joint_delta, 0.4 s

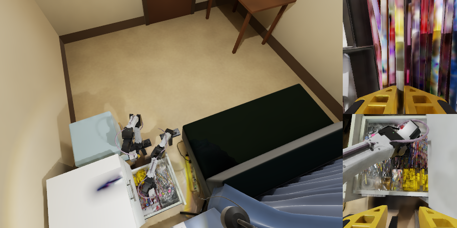R joints -26 63 94 -90 -15 -22, 199 -209 525, 57 1 -82, 1 -100 -1, 30. L joints -42 155 123 -45 -10 -36, 429 -189 110, 29 -2 -96, -9 -100 -1, 5. Camera 609 -64 1914, -43 17 -89, 36 93 0

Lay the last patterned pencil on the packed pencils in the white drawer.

L508503501501499505495
